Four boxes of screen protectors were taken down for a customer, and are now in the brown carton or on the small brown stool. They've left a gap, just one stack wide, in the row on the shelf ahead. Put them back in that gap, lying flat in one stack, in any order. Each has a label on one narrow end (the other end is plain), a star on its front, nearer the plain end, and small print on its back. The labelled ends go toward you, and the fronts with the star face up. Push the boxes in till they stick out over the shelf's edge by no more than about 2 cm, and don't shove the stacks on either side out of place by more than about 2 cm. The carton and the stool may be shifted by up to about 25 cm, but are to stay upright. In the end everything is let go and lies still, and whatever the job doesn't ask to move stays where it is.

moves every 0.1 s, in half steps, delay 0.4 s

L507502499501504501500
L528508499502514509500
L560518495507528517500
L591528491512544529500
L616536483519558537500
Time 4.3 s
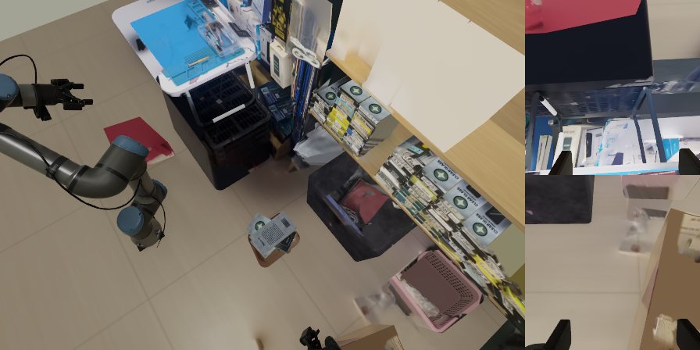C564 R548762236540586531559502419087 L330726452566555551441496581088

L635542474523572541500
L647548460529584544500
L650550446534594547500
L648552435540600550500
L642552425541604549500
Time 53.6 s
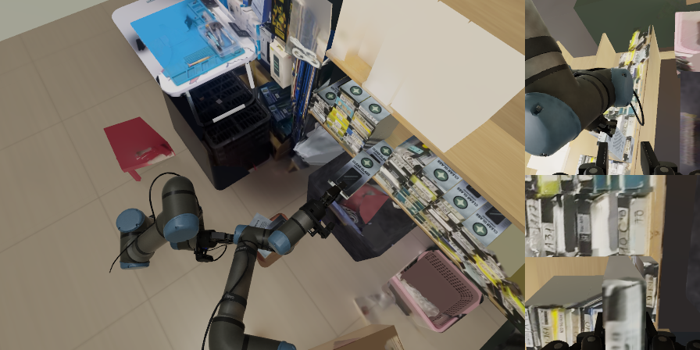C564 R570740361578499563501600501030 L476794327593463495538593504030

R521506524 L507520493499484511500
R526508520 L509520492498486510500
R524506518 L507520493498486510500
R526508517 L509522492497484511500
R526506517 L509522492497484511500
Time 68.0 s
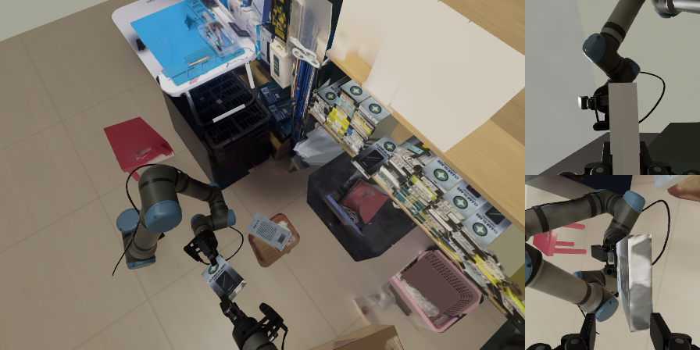C564 R471747266453564560550576458049 L455775296533441426551577461022

hold
hold
hold
hold
hold
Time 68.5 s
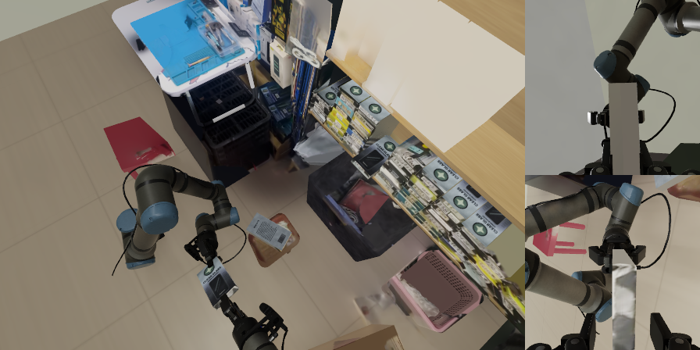C564 R471747266453564560550576458049 L453774294528440425550576458022

hold
R495506507
R491514511
R488518516
R488518516
R486516518
R486518518
R488516516
R488518516
R491510511501500501460
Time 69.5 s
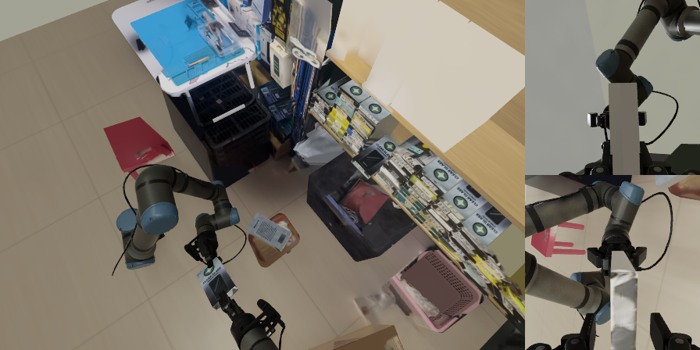C564 R469750269453565560550576458049 L453774294527440425550576458022

R496504504501500501460
R500496500501500501460
R500498500500500500465
R500498500500500500477
R500498500500500500477
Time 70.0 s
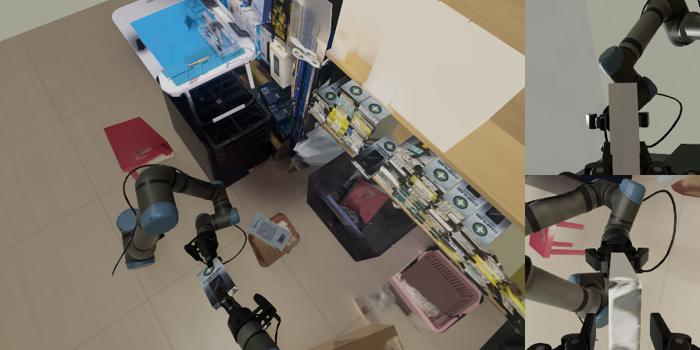C564 R467754273453564560550576458042 L453774294527440425550576458022

R500498500500500500477 L500498500500500500517
L500498500500500500517
R500498497 L500498500500500500517
R502496496 L500498500500500500510
R506490492
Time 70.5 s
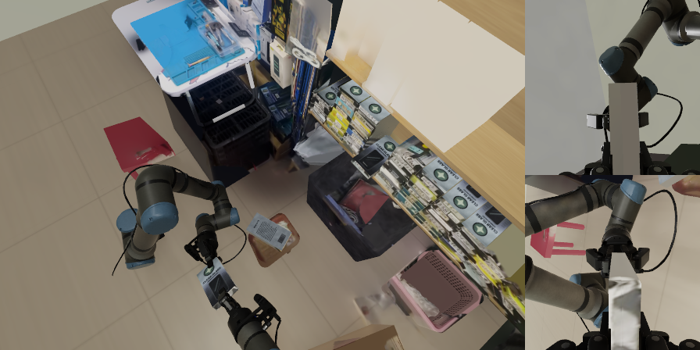C564 R467753273453564561549576458022 L453774294527440425550576458022

R511484488
R511484488
R509486489
R508486491
R508486491
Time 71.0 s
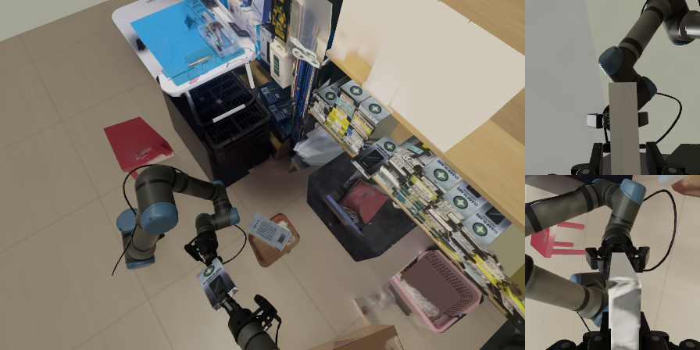C564 R467752272453564560549576458022 L453774294527440425550576458040

R506488492
R506490492
R505490493
R504492496
R504492496
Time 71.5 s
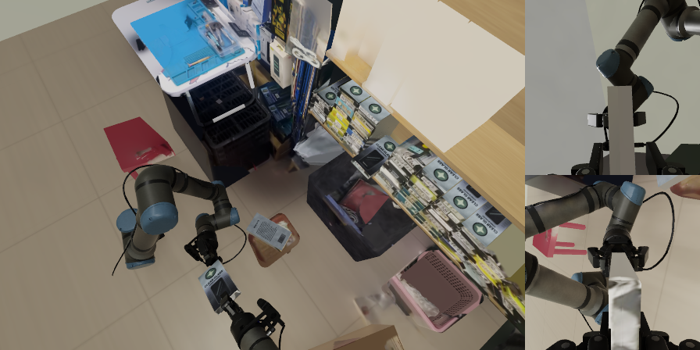C564 R469749269453564561549576458022 L453773294527440425550576458040

R504494496
R503492495
R503494497
R503494497
R503496497
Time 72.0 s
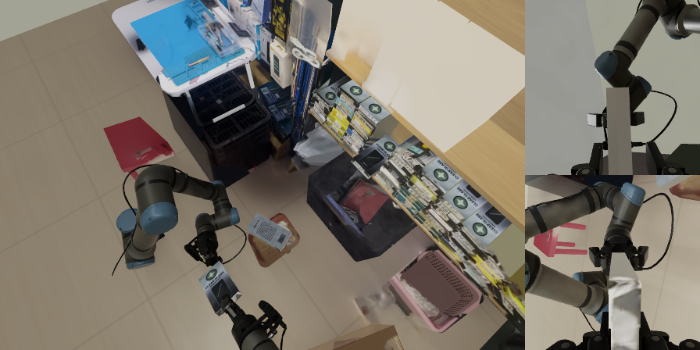C564 R470747268453564561549576458022 L453773294527440425550576458040

R502496496
R503496497
R503494497
R503494497
R501496499
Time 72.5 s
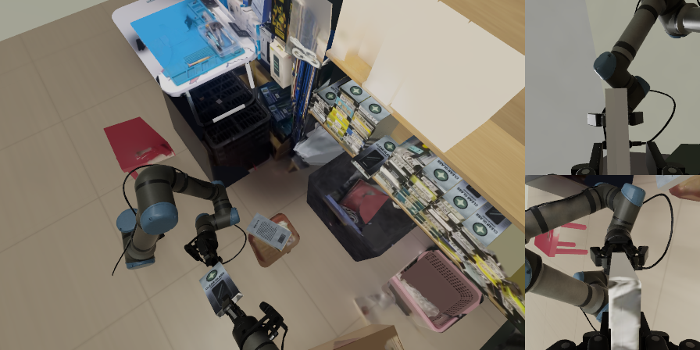C564 R471746267453564561549576458022 L453773294527440425550576458040

R501496499
R501496499
R502494496
R503496497
R503496497
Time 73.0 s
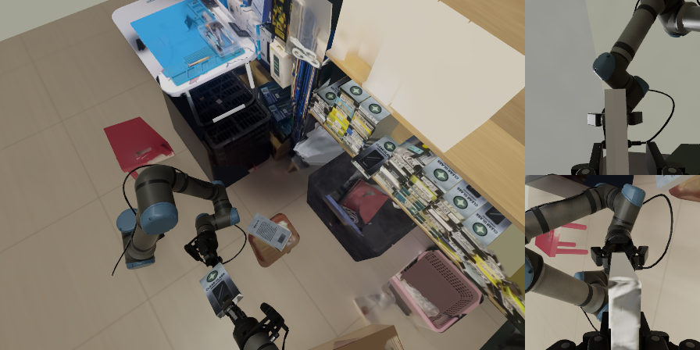C564 R471745267453564561549576458022 L453773294527440425550576458040

hold
hold
hold
hold
R502500506
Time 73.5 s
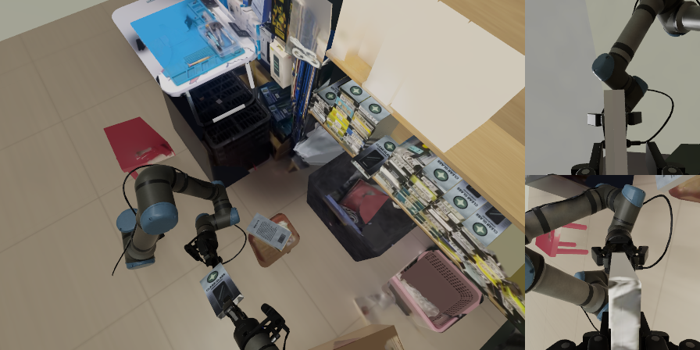C564 R472744266453564561549576458022 L453773294527440425550576458040

R513500518500504497490
R528498537502508493490
R545494556503514492490
R558492577505518490490
R572490593506524489490
R586490608509530486490
R596486620512534487490
R604482629515538487490
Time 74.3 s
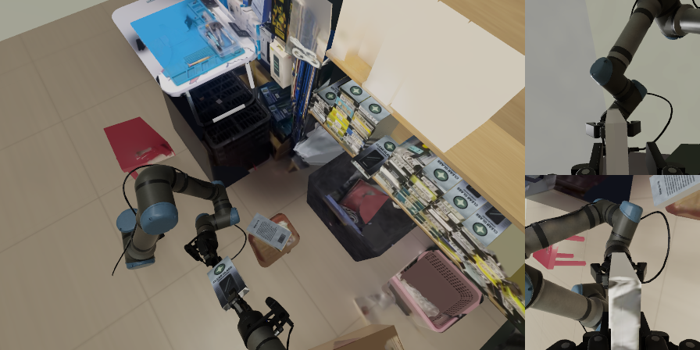C564 R477743273459565564550575456022 L453773294527440425550576458040

R613476635516540488490
R617474637520544490490
R622472637523546493490
R623472635527548495490
R623470626530548497490
